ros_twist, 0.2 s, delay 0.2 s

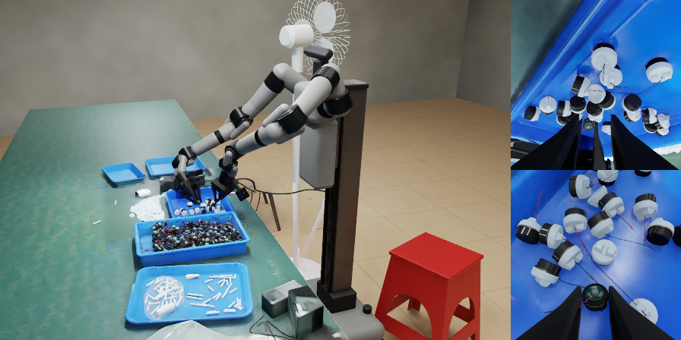R 457 -140 17, -34 62 -71, 88 47 -1, 22. L 397 -27 66, 21 -36 -91, 82 57 -4, 25. Camera 890 1690 836, -33 -88 -34, -94 35 0

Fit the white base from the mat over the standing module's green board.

right_twist: {linear: {x: 0.005, y: -0.006, z: 0.005}, angular: {x: 0.00, y: -0.01, z: 0.00}}
right_gripper: {position: 0.031}
left_twist: {linear: {x: 0.011, y: -0.024, z: -0.002}, angular: {x: 0.27, y: 0.37, z: 0.57}}
left_gripper: {position: 0.026}
